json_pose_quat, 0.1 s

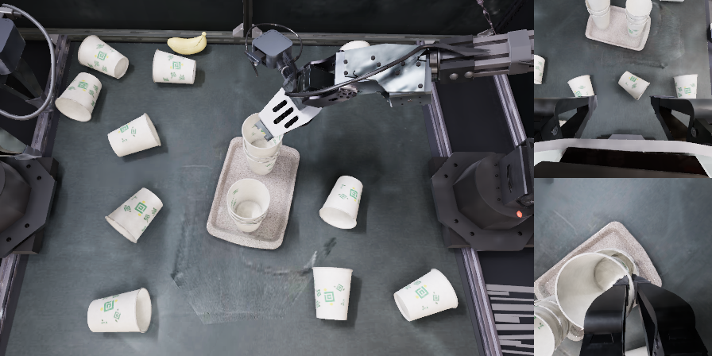R 113 -46 134, 23 38 -90, 69 -72 -12, 1. L 14 272 279, 0 -48 -88, -100 -2 1, 63. Camera -244 0 711, 40 -5 -92, -2 -100 5
{"right": {"position": [0.113, -0.046, 0.134], "rotation": [0.138, -0.908, -0.351, -0.180], "gripper": 0.001}, "left": {"position": [0.014, 0.272, 0.279], "rotation": [0.177, 0.692, -0.678, 0.174], "gripper": 0.063}}

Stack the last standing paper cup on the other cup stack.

{"right": {"position": [0.116, -0.047, 0.123], "rotation": [0.136, -0.913, -0.343, -0.177], "gripper": 0.000}}
